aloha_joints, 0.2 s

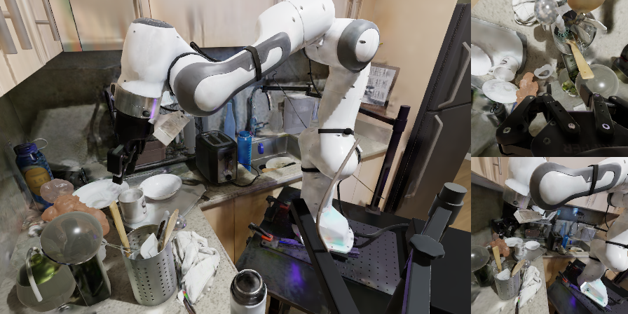R joints 37 -8 13 -118 -9 129 33, 402 444 510, 31 15 -94, -36 93 3, 54. Camera -67 775 818, 40 -79 -46, -89 -45 0
[0.651, -0.132, 0.222, -2.059, -0.152, 2.260, 0.568, 0.62]

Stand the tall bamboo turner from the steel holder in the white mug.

[0.688, -0.222, 0.269, -2.201, -0.208, 2.420, 0.557, 0.62]
